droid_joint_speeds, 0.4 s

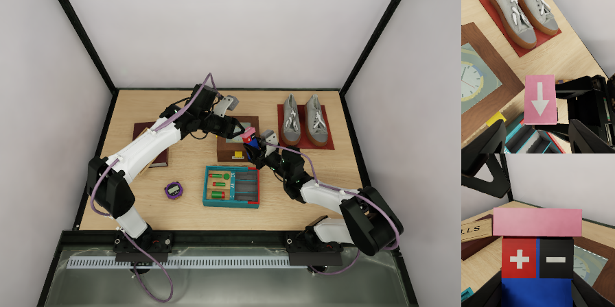R joints 31 74 21 44 -11 3, 309 -82 199, 73 67 -13, 67 -74 -7, 42. L joints -36 96 89 -37 27 -16, 322 -28 269, 24 -74 -63, -62 -62 49, 50. Camera -179 -1 961, 50 -1 -86, 0 -100 1

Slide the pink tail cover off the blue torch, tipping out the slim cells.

[0.00, 0.00, 0.00, 0.00, 0.00, 0.00, 1.00, -0.04, 0.10, 0.00, 0.12, 0.00, -0.06, 0.45]
